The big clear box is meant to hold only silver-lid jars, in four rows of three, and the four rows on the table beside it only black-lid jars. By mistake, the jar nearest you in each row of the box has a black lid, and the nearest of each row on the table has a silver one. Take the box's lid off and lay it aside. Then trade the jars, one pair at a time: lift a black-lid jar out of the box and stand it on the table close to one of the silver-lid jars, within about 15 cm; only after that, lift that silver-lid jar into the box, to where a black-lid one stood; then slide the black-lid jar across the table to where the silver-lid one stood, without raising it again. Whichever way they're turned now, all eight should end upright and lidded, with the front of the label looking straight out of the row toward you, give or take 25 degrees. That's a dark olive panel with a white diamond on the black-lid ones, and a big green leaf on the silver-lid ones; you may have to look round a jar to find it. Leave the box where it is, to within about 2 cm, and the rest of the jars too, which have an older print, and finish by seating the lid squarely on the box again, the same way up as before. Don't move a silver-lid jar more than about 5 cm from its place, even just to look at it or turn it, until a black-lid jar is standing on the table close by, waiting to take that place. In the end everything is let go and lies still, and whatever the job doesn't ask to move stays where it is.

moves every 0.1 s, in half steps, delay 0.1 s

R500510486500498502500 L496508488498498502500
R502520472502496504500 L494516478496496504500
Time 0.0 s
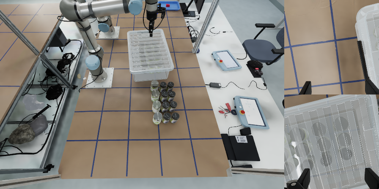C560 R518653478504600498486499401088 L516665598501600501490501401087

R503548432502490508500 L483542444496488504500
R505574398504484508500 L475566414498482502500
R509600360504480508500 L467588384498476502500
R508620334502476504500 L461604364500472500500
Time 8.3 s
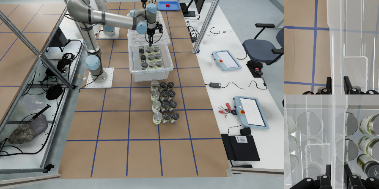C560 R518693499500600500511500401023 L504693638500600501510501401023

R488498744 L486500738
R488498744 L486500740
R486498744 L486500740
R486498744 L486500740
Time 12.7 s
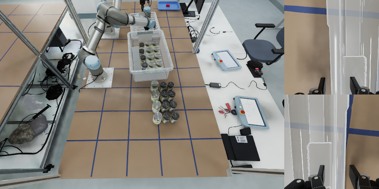C560 R512745598500600500511500401044 L499744736500600499510499401044

R502424500 L498426502
R502388500 L500394504
R502344496 L500394502
R500312492 L500404502
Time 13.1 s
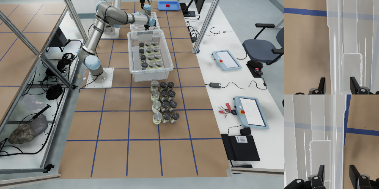C560 R513737598499600500511500401044 L499737736500600499510499401044

R496294480500500500530 L498432502
R494284468500500500530 L498456502
R485298438500500500530 L498474502
R479314414500500500530 L498486502
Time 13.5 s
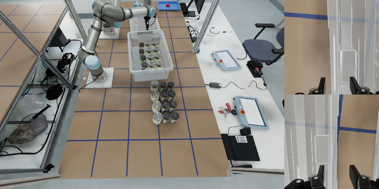C560 R512714596499600500511500401052 L499728736500600499510499401044

R469364376500500500515 L500492502
R460408346 L500494502
R452450318
R448476303
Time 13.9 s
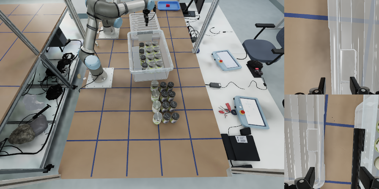C560 R509696583499600500511500401074 L499727736500600499510499401044

R444500293
R442518289
R446550301
R448576315
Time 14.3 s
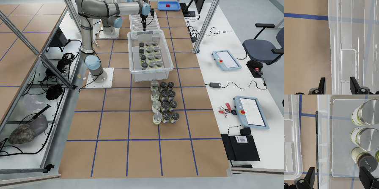C560 R503695558499600500511500401074 L499727736500600499510499401044

R461596356
R469608394
R481594434
R490578462
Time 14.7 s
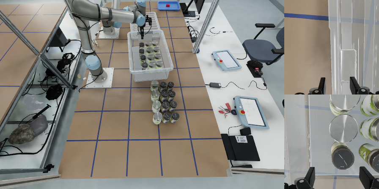C560 R498705540499600500511500401074 L499727736500600499510499401044

R494552480
R498532490
R498520494
R500510496
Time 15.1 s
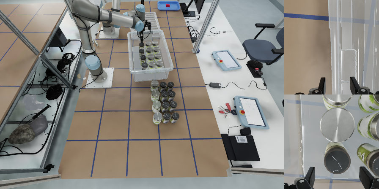C560 R496712536500600500511500401074 L499727736500600499510499401044

R500506498
R500504498
hold
hold
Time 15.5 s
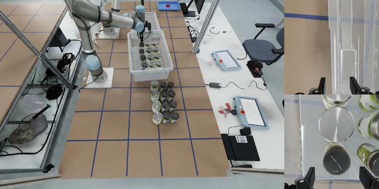C560 R496713536499600500511500401074 L499727736500600499510499401044

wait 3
R502516500
R504534500
R504566500
R504590498
R502588498
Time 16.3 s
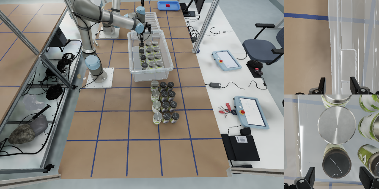C560 R497717536499600500511500401074 L499727736500600499510499401044

R502580498
R500554500
R500534500
R500518500500500498460
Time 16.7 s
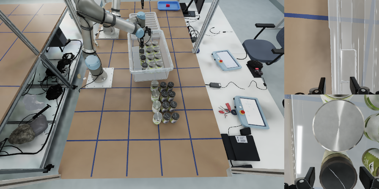C560 R497727536499600500511500401074 L499727736500600499510499401044

R500508500500500498460
R500502500500500498460
hold
R498482502500500500460
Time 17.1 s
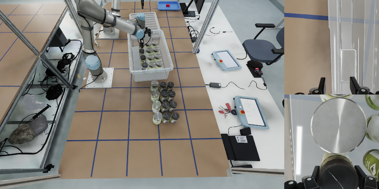C560 R497728536500600500511500401059 L499727736500600499510499401044

R498466502500500500460
R498436500500500500460
R502404502502500500460
R502404502
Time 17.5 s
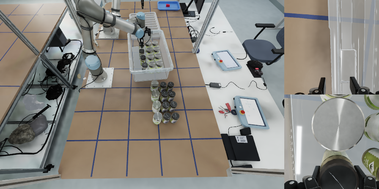C560 R497726535500600499511499401058 L499727736500600499510499401044

R502414502
R502438500
R502458500
R502474500
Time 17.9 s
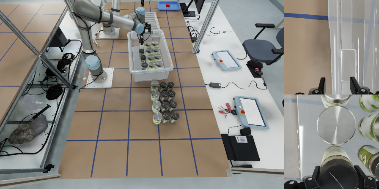C560 R497716536500600500511500401058 L499727736500600499510499401044

R502482500
R502488502
R502490502
R502492502
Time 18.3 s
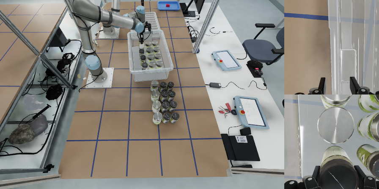C560 R497714536500600500511500401058 L499727736500600499510499401044

R502494500
hold
hold
hold
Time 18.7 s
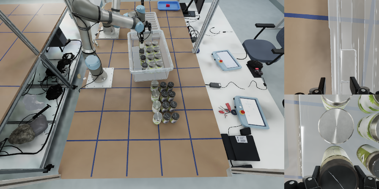C560 R497713536500600500511500401058 L499727736500600499510499401044

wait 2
R498488500
R498472498
R500428486
R500390474
R501360436498498500490
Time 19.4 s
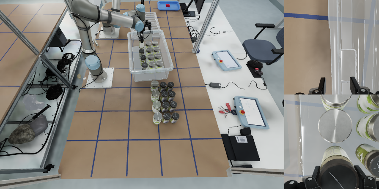C560 R497710535500600500511500401058 L499727736500600499510499401044

R501344402
R503354360500494500490
R502368330500494500490
R502394304500492500490
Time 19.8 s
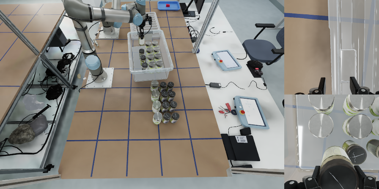C560 R498692525500600500512500401058 L499727736500600499510499401044

R500418290500492500490
R498444278500490500490
R498462274500490500490
R498478270500490500490
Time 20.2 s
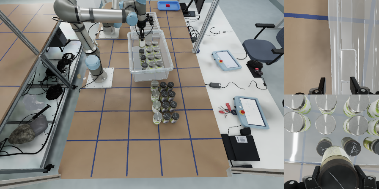C560 R498681500500600500515500401058 L499727736500600499510499401044

R500488268500490500490
R500494268500490500490
R500498268500490500490
R500500268500490502490
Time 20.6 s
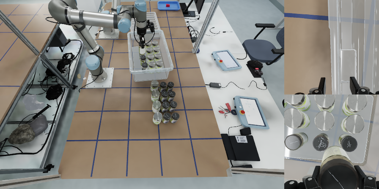C560 R499678472501600500520500402058 L499727736500600499510499401044

R498502266500490502490
R498502266500490502490
R498502266500492500490
R500506266500492500490
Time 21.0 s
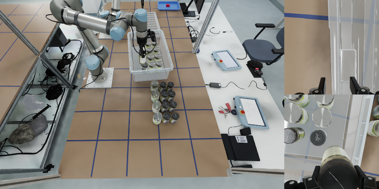C560 R500678443500600500524500403058 L499727736500600499510499401044

R500508266500492500490
R502534286500492500490
R502562306500492500490
R501612356500494500490
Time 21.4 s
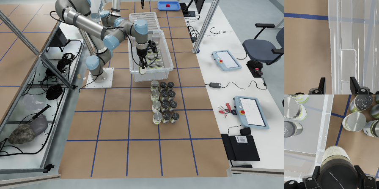C560 R500680416500600500527500404058 L499727736500600499510499401044

R499656400
R497692442
R498714470
R498706486
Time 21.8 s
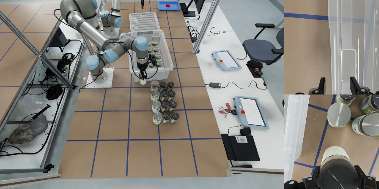C560 R500696401501600500529500404058 L499727736500600499510499401044

R496694496
R496660500
R496628502
R496594502
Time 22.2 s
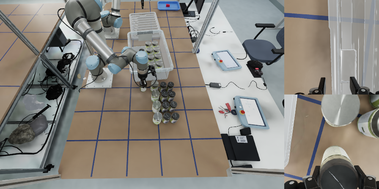C560 R500719400501600500529500404058 L499727736500600499510499401044

R496570502
R498546502
R498530502
R498518502
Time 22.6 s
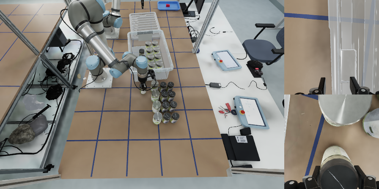C560 R500728400501600500529500404058 L499727736500600499510499401044

R498510502
R498508502
R498506502
R498504502
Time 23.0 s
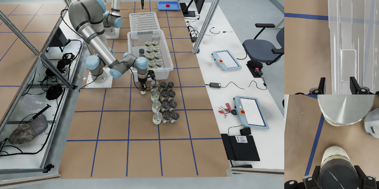C560 R500729400500600500529500404058 L499727736500600499510499401044

hold
hold
hold
hold
R500498500500500500516
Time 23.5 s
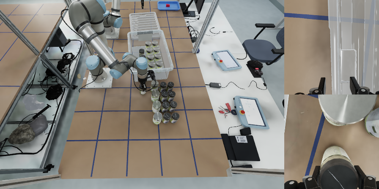C560 R500730400500600500529500404058 L499727736500600499510499401044

R500498500500500500516
R500498500500500500517
R500498500500500500517
R502482500500500500512
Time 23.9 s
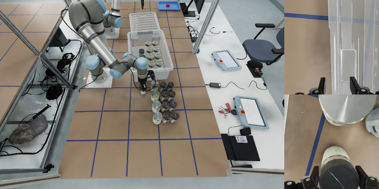C560 R500730400500600500529500404068 L499727736500600499510499401044

R502466500
R520434504500490500500
R536408508500480500500
R582406517500454500506
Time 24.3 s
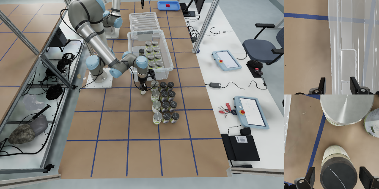C560 R500726401500600500530500405074 L499727736500600499510499401044

R620412527500430500506
R638436533498422500506
R642460535500418500506
R618478529500432500500
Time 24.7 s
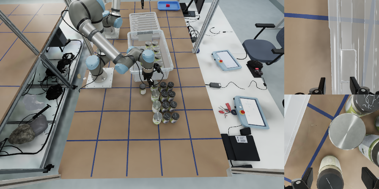C560 R512716403500600500552500414080 L499727736500600499510499401044

R592490523500446500500
R560496515500466500500
R536500510500480500500
R520500504500490500500
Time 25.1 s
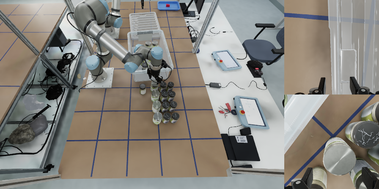C560 R524714406500600500571500429080 L499727736500600499510499401044

R510502502
R504502500
hold
hold
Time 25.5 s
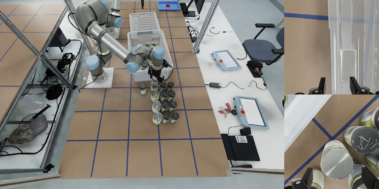C560 R526714407500600500573500432080 L499727736500600499510499401044

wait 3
R500510498
R500520498
R500548498
R500574500
R498582500
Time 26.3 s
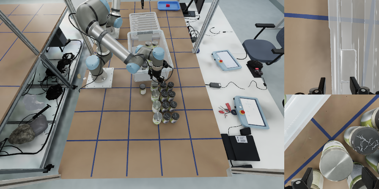C560 R526716406500600500573500432080 L499727736500600499510499401044

R498584500
R498570500
R498558500
R498538500
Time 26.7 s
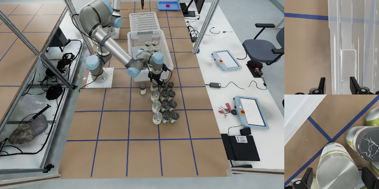C560 R526725406500600500573500432080 L499727736500600499510499401044

R498524500
R498512500500500500460
R498506500500500500460
R498502502500500500460
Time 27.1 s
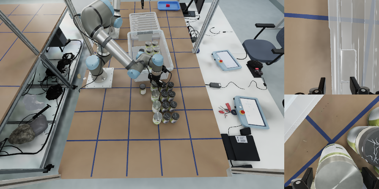C560 R526729406500600500573500432080 L499727736500600499510499401044

hold
R498482502500500500460
R498462502500500500460
R498432502500500500460
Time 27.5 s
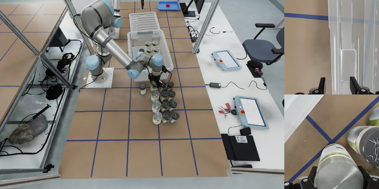C560 R526729407500600500573500432067 L499727736500600499510499401044

R502404500
R502404500
R502412500
R500438500
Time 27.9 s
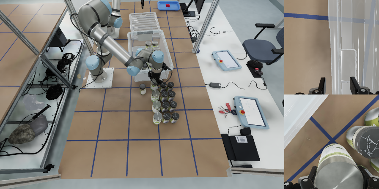C560 R526720407500600500573500432067 L499727736500600499510499401044

R500458500
R500474500
R502484500
R502490498
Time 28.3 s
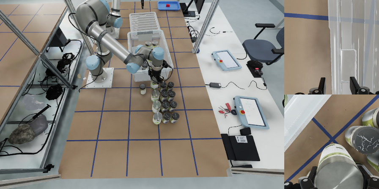C560 R526715407500600500573500432067 L499727736500600499510499401044

R502492498
R502492498
R502494500
hold
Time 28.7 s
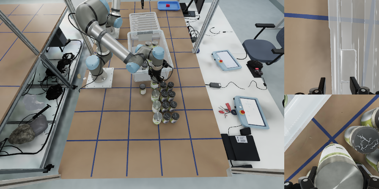C560 R526714407500600500573500432067 L499727736500600499510499401044

hold
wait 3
R498486500
R498470500
R498424500
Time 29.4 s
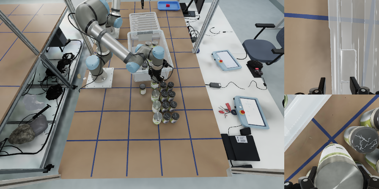C560 R526713407500600500573500432067 L499727736500600499510499401044

R500382500
R500342500
R500316500
R494326520
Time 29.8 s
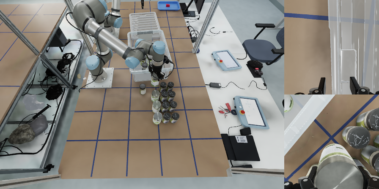C560 R526701407500600500573500432067 L499727736500600499510499401044

R488342538
R477388590
R467426634
R458458676
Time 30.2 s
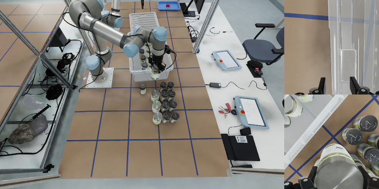C560 R525682411500600500573500432067 L499727736500600499510499401044

R452478702
R446492719
R444498727
R444502729
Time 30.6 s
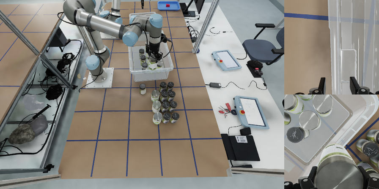C560 R520678435500600500573500432067 L499727736500600499510499401044

R442502731
R442504731
R442502731
R444506731
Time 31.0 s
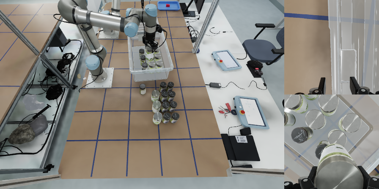C560 R514678462500600500573500432067 L499727736500600499510499401044

R444510731
R444522731500502500490
R446532731
R446550725
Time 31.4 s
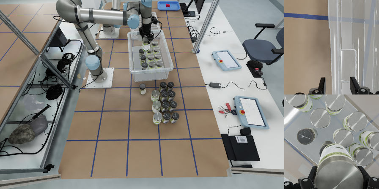C560 R507679490500600500573500432067 L499727736500600499510499401044

R448568721
R452598704
R454624690
R462658656
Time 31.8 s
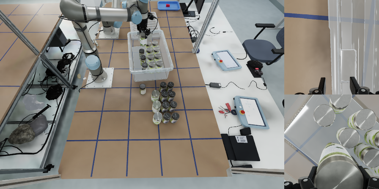C560 R501686517500600500572500431067 L499727736500600499510499401044

R467688624
R477692584
R484690550
R490660526
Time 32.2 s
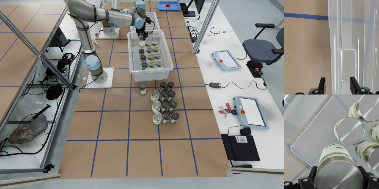C560 R498706533501600500572500431067 L499727736500600499510499401044

R492632512
R494598504
R496574500
R496548500
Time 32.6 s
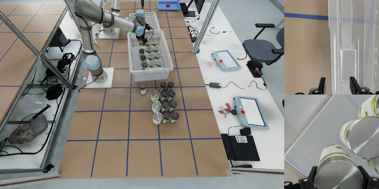C560 R497723536501600500572500431067 L499727736500600499510499401044

R498530498
R498518498
R498512498
R498508498
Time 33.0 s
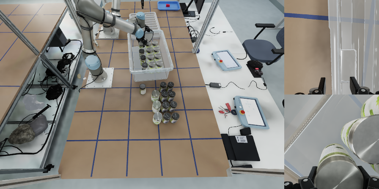C560 R497727536501600500572500431067 L499727736500600499510499401044

R498508498
R498506498
R500504500
hold
